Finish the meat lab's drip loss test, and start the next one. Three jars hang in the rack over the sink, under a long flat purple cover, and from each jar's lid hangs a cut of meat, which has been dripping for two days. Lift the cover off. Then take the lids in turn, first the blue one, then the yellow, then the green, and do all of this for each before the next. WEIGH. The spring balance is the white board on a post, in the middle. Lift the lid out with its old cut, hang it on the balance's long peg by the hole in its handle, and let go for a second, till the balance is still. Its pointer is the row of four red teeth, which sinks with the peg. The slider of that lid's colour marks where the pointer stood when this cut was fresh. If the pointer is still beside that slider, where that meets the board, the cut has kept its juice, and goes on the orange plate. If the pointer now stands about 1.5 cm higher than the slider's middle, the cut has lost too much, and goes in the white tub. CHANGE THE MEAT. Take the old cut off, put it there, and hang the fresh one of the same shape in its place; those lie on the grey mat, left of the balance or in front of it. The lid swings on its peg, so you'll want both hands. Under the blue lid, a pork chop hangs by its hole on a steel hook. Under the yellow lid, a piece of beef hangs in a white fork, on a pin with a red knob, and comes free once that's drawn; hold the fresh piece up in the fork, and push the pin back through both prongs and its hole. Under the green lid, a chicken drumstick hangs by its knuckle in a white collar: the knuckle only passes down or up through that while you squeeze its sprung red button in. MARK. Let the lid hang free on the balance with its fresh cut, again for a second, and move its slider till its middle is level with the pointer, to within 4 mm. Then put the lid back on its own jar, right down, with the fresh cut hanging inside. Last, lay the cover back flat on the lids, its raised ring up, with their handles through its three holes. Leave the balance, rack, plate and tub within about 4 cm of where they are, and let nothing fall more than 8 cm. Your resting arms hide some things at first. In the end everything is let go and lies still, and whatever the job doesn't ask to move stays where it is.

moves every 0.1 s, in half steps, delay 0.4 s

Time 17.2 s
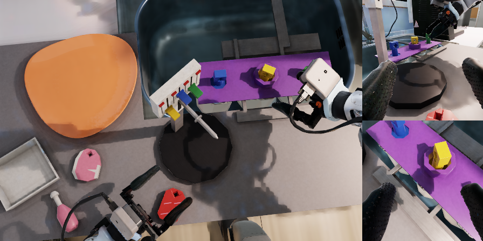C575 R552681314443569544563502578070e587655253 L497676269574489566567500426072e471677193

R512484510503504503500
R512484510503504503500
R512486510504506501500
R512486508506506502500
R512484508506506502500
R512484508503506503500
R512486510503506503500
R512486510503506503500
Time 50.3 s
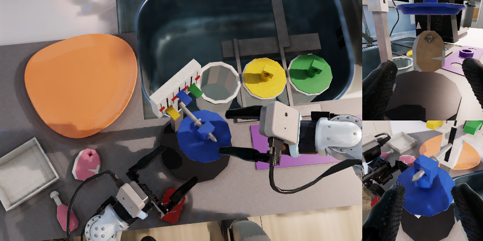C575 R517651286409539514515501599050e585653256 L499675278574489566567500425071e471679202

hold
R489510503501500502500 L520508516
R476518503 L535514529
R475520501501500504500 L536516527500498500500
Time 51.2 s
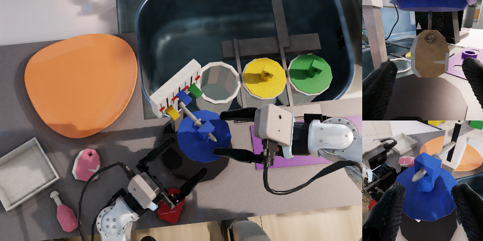C575 R514654286408537514515501599050e584656255 L504676282574488567567499426071e474680206

R485506502 L516500511
R485504502 L516498511
R485504502 L516500511
R487506502 L514500510
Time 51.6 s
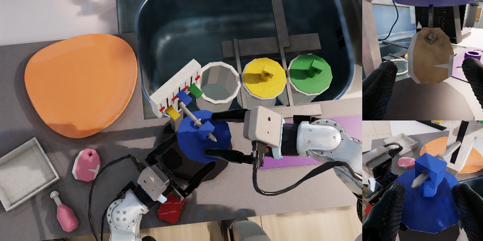C575 R511656286408536514515500599050e582657256 L508677286573489567567499426071e476680209

R489506501 L510500507
R494504500 L509500505
R494500500499500502460 L506502502498500501469
R496498501499500502460 L506500500500500500469
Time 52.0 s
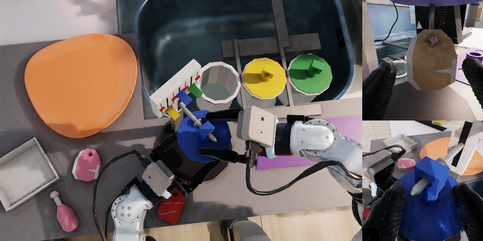C575 R509657287408536514515500599050e581658257 L510677288573489567567500426071e477680210

R496498499499500502474 L506498500500500500483
R497498497500498500490 L504498499500500500489
R497498497500498500490 L504498499500502500489
R497500497500498500490 L504498499500502500489
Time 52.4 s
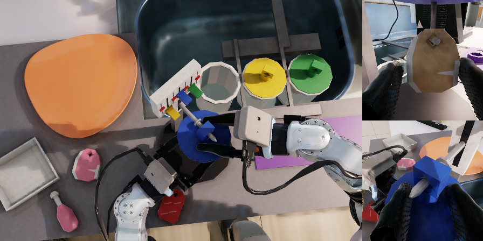C575 R508657287408536514515500599027e580658257 L510677288573490567568499426055e477680211

L505498497
L504498499
L504498499
L504498499
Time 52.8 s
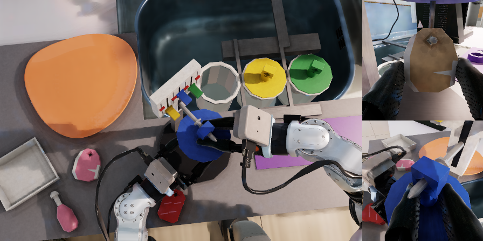C575 R508657287408536515516500599019e580658257 L511677289573490568568499427052e477680211

L504498499
L504498499
L504498499
L504498499
L504498499
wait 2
L493498494
L485496487
L479494479
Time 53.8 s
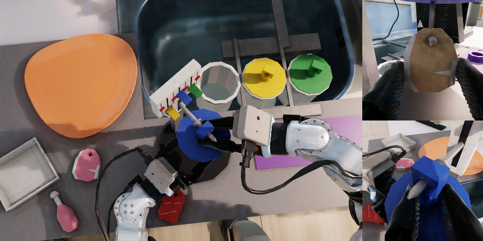C575 R508657287408536515516499599019e580658257 L510677289573490568568499427052e477680211

L472492475
L470492474
L470494474
L467494471
L462496468
L458498473496496499490
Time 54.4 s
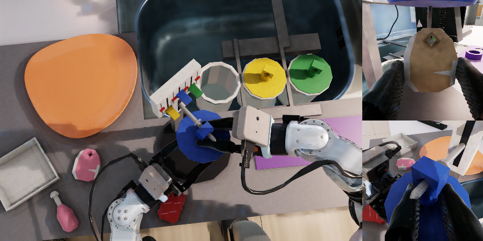C575 R508658287408536514515500599019e580658257 L507677285573490567568501426052e475680208

L453496484494492500490
L452498500486488506490
L452500513479484508490
R502490501 L453502524474480509490
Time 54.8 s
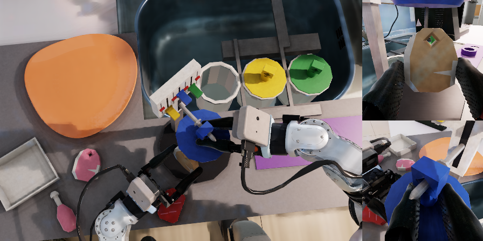C575 R508657287408536514515499599019e580658257 L501677280574492567567500426052e472679203

R502482501 L452502528474480511490
R502476499 L452504529472480510490
R502478499 L452506529472478510490
R502488499 L452508529472478510490
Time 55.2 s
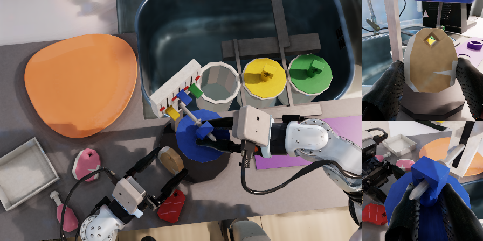C575 R508657287408536514515499599019e580658257 L495677280570501571571497430052e468677202

L450508529471478512490
R502502499 L448508526469478512490
L448510526469478512490
L448510526469478512490
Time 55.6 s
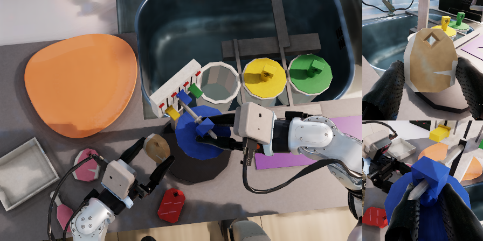C575 R508652287408535515515498599019e579657259 L489677286561518577579493439052e463675206

R502504499 L446512526469478512490
R502504499 L447512524469478512490
L447514524469478512490
L447514524469478512490
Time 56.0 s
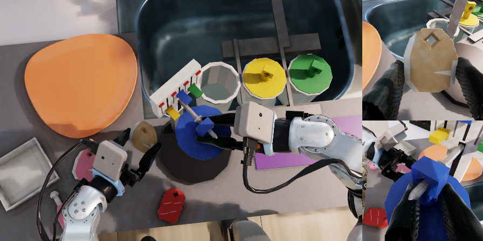C575 R508652287408535515515498599019e579656260 L482678291550536578586491449052e459671213

L445514525469478514490
L440516526471476514490
L436518527471476514490
L433518528471476514490
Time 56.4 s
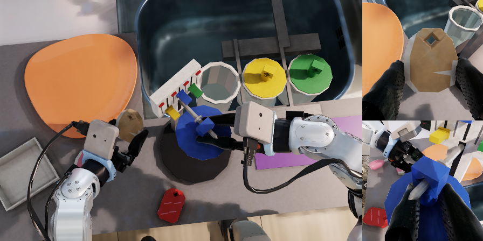C575 R508652287408536515515499599019e579656260 L475679296539553576591491460052e457666223

L431518530471476514490
L428522531471476514490
L426524532471476514490
L438530526478480512490
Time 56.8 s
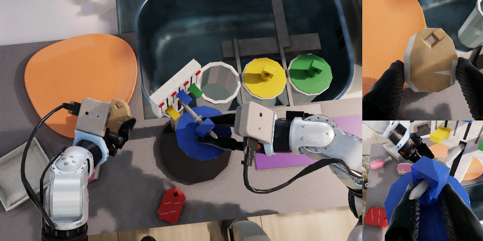C575 R508652287408536514515499599019e579656260 L468681302526568568595493471052e457658232

L448538514483484509490
L466542502490490505490
L477536501497494503490
L485518502
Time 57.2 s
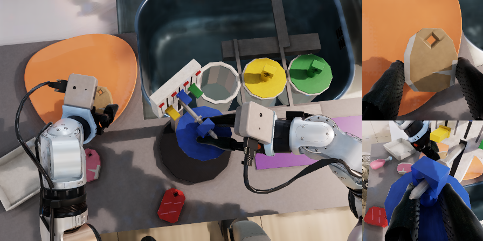C575 R508652287408536514515499599019e579656259 L459684309513580558598497482052e460649242

L489504503
L492500500500498500514
L492500498500498500509
L492498500500496500505
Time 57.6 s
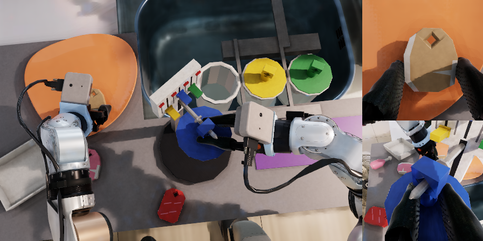C575 R508652287408536514515499599019e579656259 L455691310508584554599499487052e464646246

L493494502
L491492502
L493490502
L492476500
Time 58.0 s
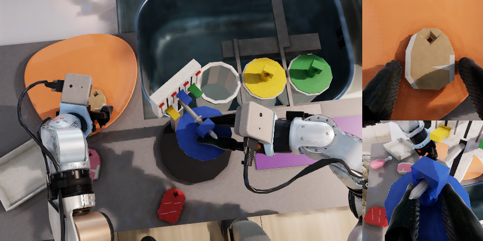C575 R508652287408536514515499599019e579656259 L454693309508584554599499487061e464646246

L492464498504498501500
L492460493
L495464494504498499500
L497470497
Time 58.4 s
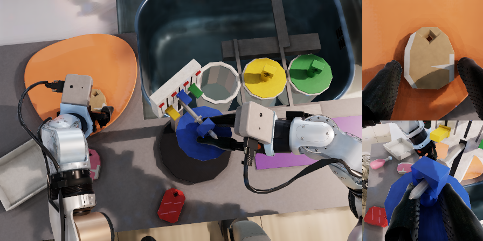C575 R508652287408536514515499599019e579656259 L454692309508584554599499487061e464646246

L496474499505496497500
L494476498503496497500
L494474498505496497500
L493474496
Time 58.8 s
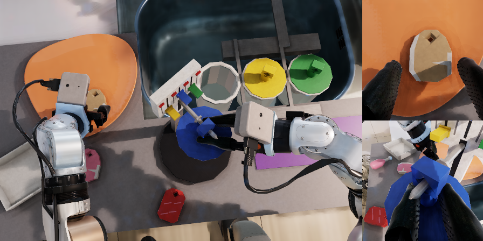C575 R508652287408536514515499599019e579656259 L454688308507584554599501486061e462646244

L496476501
L494484500
L493488502
L495488503
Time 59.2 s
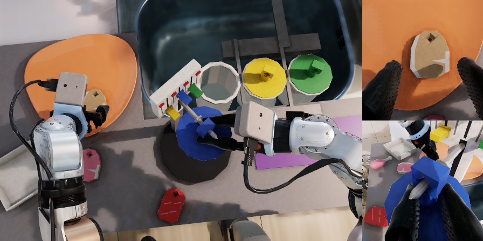C575 R508652287408536514515499599019e579656259 L454685308507583555599501487061e460646243

L495488503
L495488503
L493488502
L493490502
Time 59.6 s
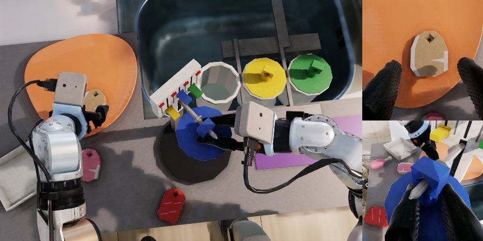C575 R508652287408536514515499599019e579656259 L454684307507583555599501487061e460646243

L493490502
L493490502
L493490502
L493490502
L495492503
L498494501
L498496501
L499496502
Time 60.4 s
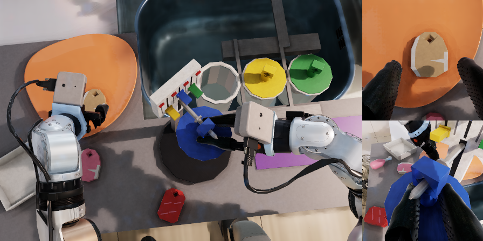C575 R508652287408536514515499599019e579656259 L453683307507583556599500487061e460646243

L499496502
hold
hold
hold
hold
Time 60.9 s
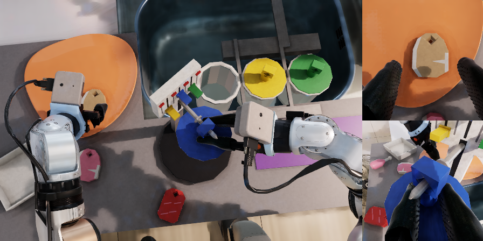C575 R508652287408536514515499599019e579656259 L453683308507582556599500488061e460646243

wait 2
L498504470504504499510
L497508441509506498510
L501504427513510498506
L507494433516510496500
L505494433516510496500
L502494436515508498500
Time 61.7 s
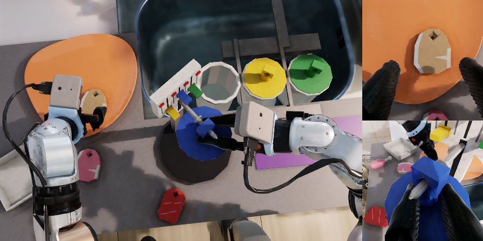C575 R508652287408536514515499599019e579656259 L452684304507582556599500488067e458648240

L502490459513506500500
L501490467511504499500
L498496466509504498500
L496502463507502498500
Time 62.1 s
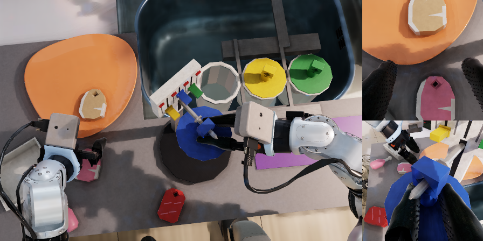C575 R508652287408536514515499599019e579656259 L452687290511579561599499483071e451657225

L498498472507502498500
L499498477506502500500e490494462
L496500478e489492466
L497500480504502499500
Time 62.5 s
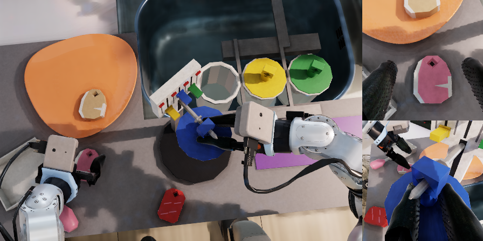C575 R508652287408536514515499599019e579656259 L452687283513575564598500480071e450660216

L499502481
L496502480
L497502482502500499500
L495500488
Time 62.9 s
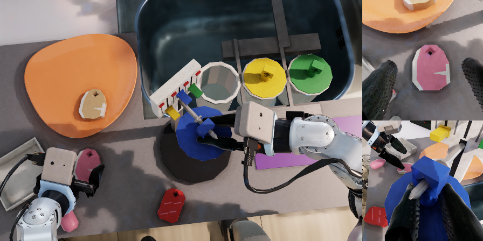C575 R508652287408536514515499599019e579656259 L452687279515573566598500478071e449660210

L496500493
L495500494
L496502493
L496504493
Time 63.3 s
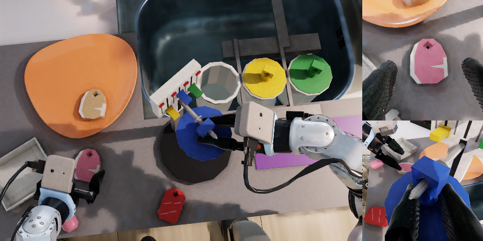C575 R508652287408536514515499599019e579656259 L452687277515572568598500478071e449660207

L496504493
L496504493
L494504492
L494504492
L496504493
L493506494
L496506493
L496506493
L496506493
L496506493
L496506493
L496506493
L496506493
L495502494
L497500497
hold
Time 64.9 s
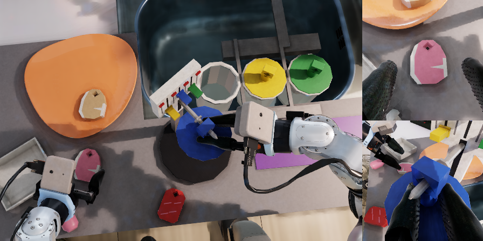C575 R508652287408536514515499599019e579656259 L452687277516572568597500477071e449660206

hold
hold
L503520505487498502500
L505540512474498505500
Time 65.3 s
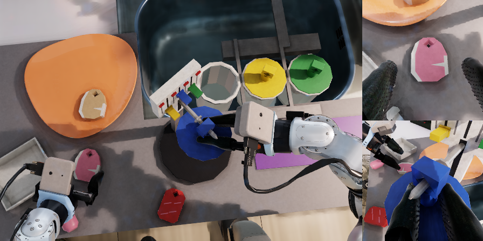C575 R508652287408536514515499599019e579656259 L451687276515572568598500478071e449660207

L504550514465496506500
L503554505462496508500
L498546501462496510500
L498540501464498510500
L497530497475498507500
L495522494486500504500
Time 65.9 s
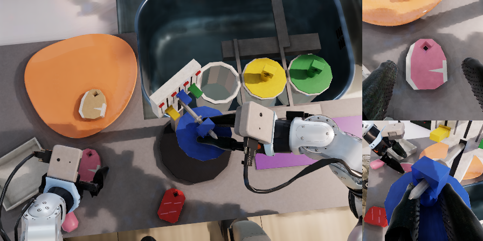C575 R508652287408536514515499599019e579656259 L453691279515580558598498478071e449659214

L497510497495500503470e496492501
L497502503499500502470
L503498503500500500482
L505498504502502501490
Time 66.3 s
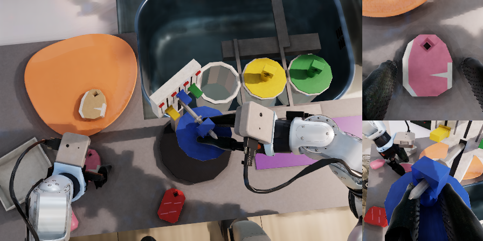C575 R508652287408536514515499599019e579656259 L453696280511589543598498480071e449656222

L503498503502502501489
L503498503502502501489
L501488504513500498490
L503476505525500495490
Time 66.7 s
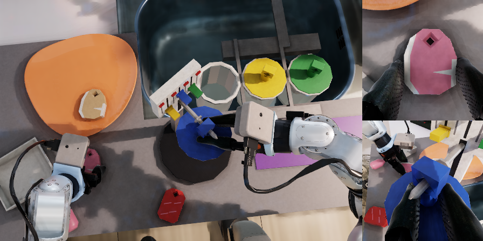C575 R508652287408536514515499599019e579656259 L452697279509590542598499480052e449655222

L503460511533500495490
L503448518537502494490
L503438524539502495490
L503434526539500495490
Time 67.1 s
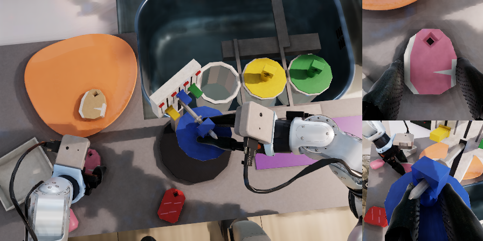C575 R508652287408536514515499599019e579656259 L452697279510589545598499480052e449656220

L502450521528500498490
L502472513515500498490e496494493
L502490507e495492496
L503496505
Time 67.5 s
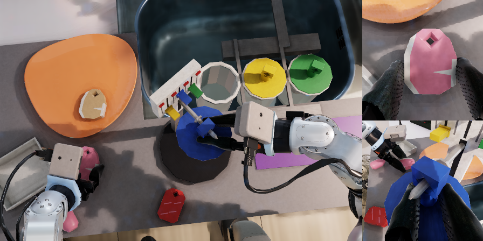C575 R508652287408536514515499599019e579656259 L453690280514578561598499480052e448658213

hold
hold
hold
hold
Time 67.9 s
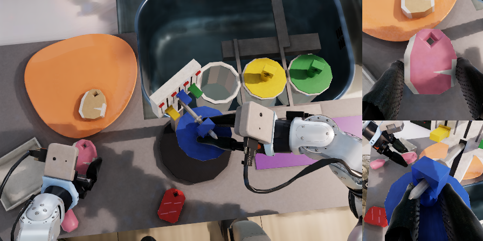C575 R508652287408536514515499599019e579656259 L453686282515572568598499480052e448658211

L523490500514510494490
L544484498526518489490
L561474497536524484490
L566466503539524482490
L564464502541524483490
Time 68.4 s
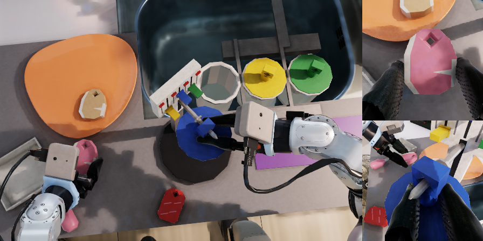C575 R508652287408536514515499599019e579656259 L453686282515572568598499479052e448658211

L564466502541524483490
L563468500541524483490
L563468498540524485490
L564474494538524484490
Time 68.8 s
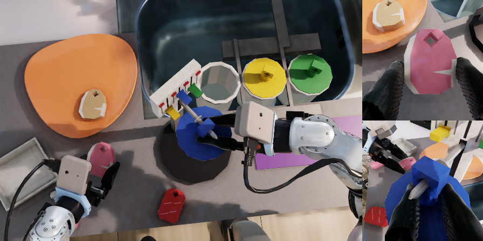C575 R508652287408536514515499599019e579656259 L463684280531556576594493467052e450662204

L567476493538524484490
L565478492538524484490
L565478490536526484490
L565480490536526484490
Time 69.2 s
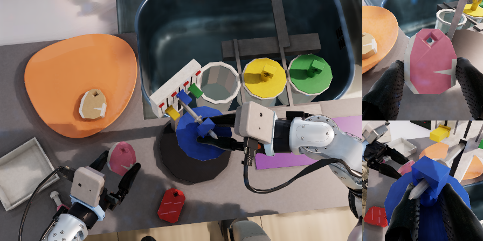C575 R508652287408536514515499599019e579656259 L474679280547533582588492453052e455667199

L568482489534526485490
L547490491524518490490
L545492490519516491490
L544492492519516491490
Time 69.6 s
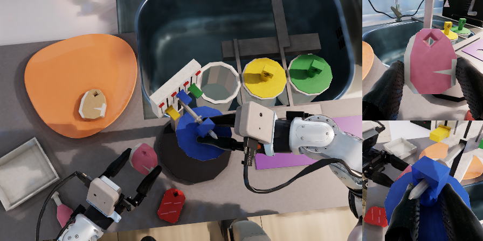C575 R508652287408536514515499599019e579656259 L486674279562505578578495438052e461672198

L546490493519516491490
L533494493512512493490
L530496496507508496490
L529498502505506497490
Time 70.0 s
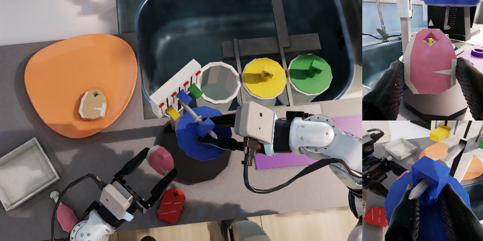C575 R508652287408536514515499599019e579656259 L493671279569490571572500430052e465675200

L528500504502506499490
L526500504502506499490
L526500504
L528500504503504497490
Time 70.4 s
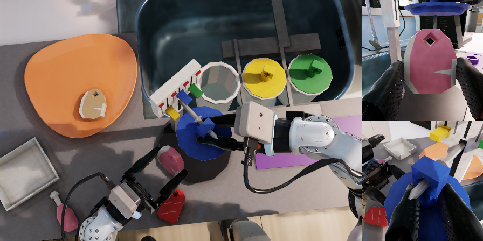C575 R508652287408536514515499599019e579656259 L497670279572483568569503428052e468677202

L524500503
L519500499
L514500496
L514498496
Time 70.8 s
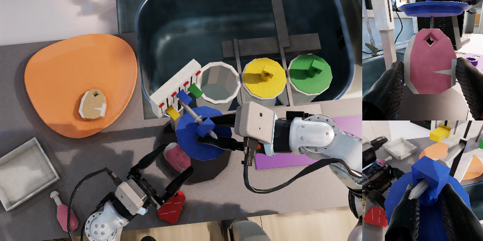C575 R508652287408536514515499599019e579656259 L500670280573482566568503427052e469678204

L514498496
L514498496
L514498496
L514498496
L514498496
L514498496
L514498496
L509498497
L505500497
L502500499
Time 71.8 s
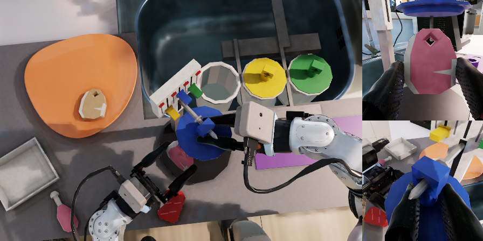C575 R508652287408536514515499599019e579656259 L501670281573482566568503427052e469678204

hold
hold
hold
hold
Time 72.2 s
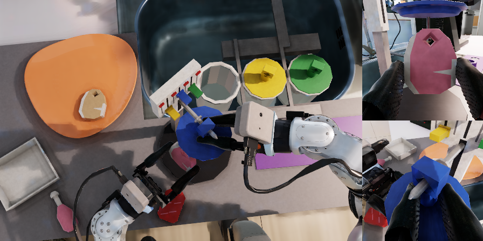C575 R508652287408536514515499599019e579656259 L502670280573481566567503426052e470678204

hold
L504502501498502499490
L503502503497502497490
L506502508
L509504511
L511504512
L511506512
L511506512
L511506512
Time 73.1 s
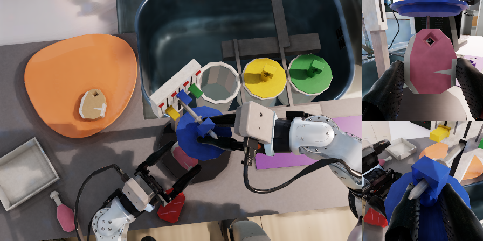C575 R508652287408536514515499599019e579656259 L503670281574481565566502425052e470678205

L508504509
L508504509
L510504509
L513504512
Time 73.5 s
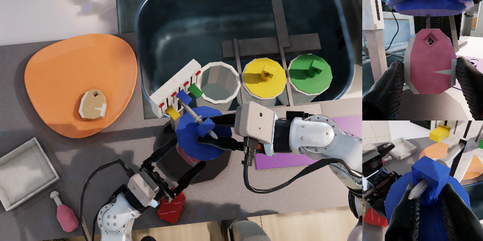C575 R508652287408536514515499599019e579656259 L505671283574481565566501425052e471679207

L513506512
L513506512
L513504512
L510504509
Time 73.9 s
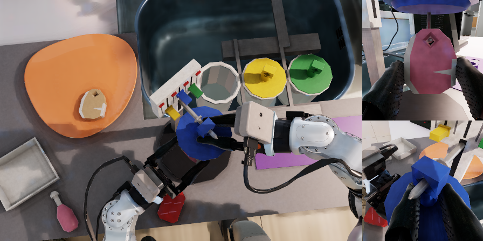C575 R508652287408536514515499599019e579656259 L506671285574481565566501425052e472679209

L505502504
hold
hold
hold
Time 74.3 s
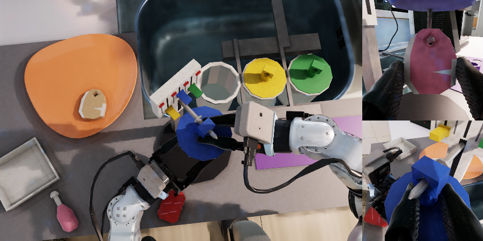C575 R508652287408536514515500599019e579656259 L509672287574481565566501425052e473679211

R500500500500500500529 L502502501500500500518
R500500500500500500529 L502500501500500500518
R500500500500500500519 L499500502500500500512
hold
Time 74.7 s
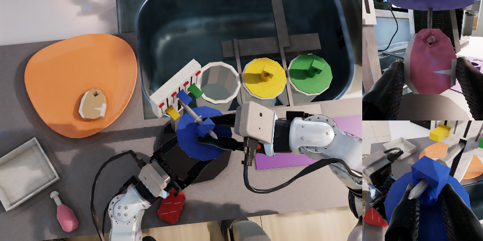C575 R508652287408536514515499599019e579656259 L509672287574481565566501425052e474679211

hold
hold
hold
R528488498504500499500 L485502487
